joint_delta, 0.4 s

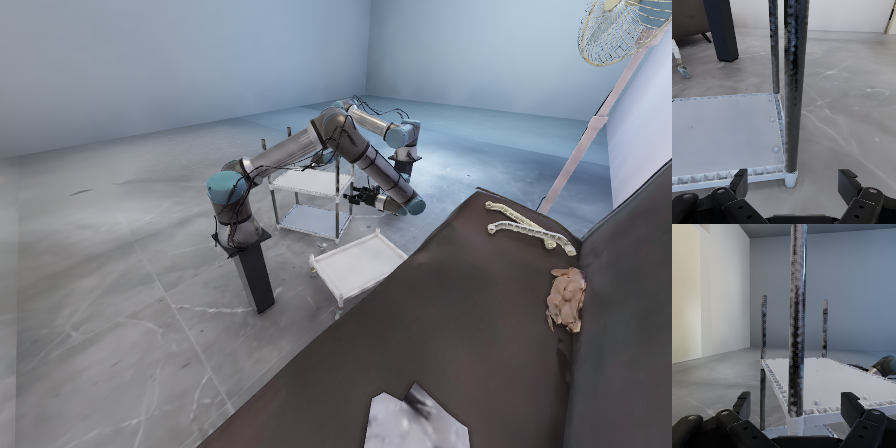R joints 145 -25 68 -45 -46 0, 17 4 79, -98 -19 -2, -19 98 2, 88. L joints 277 -13 79 -141 -36 73, -581 151 -169, 25 -79 -57, -96 -29 -1, 88. Camera 735 -805 662, -57 57 -59, 71 71 0

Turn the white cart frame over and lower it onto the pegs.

R511516492505510500500 L519533457482507532500
